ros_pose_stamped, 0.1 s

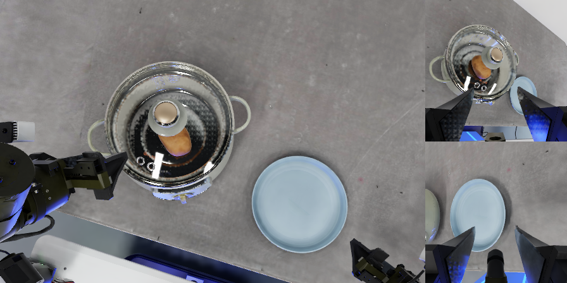R 237 -272 114, 50 36 -79, -21 -83 -51, 53. L 245 170 286, 60 -32 -73, 18 -84 51, 61. Camera 208 2 799, 20 6 -98, 29 -96 0
right_pose: {position: {x: 0.2373, y: -0.2719, z: 0.1145}, orientation: {x: -0.930, y: 0.168, z: -0.228, w: 0.234}}
right_gripper: {position: 0.0527}
left_pose: {position: {x: 0.2450, y: 0.1698, z: 0.2865}, orientation: {x: 0.915, y: 0.169, z: 0.287, w: 0.226}}
left_gripper: {position: 0.0612}

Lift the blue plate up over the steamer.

right_pose: {position: {x: 0.2399, y: -0.2731, z: 0.1036}, orientation: {x: -0.945, y: 0.188, z: -0.146, w: 0.223}}
right_gripper: {position: 0.0391}
left_pose: {position: {x: 0.2507, y: 0.1429, z: 0.2921}, orientation: {x: 0.928, y: 0.215, z: 0.208, w: 0.223}}
left_gripper: {position: 0.0433}
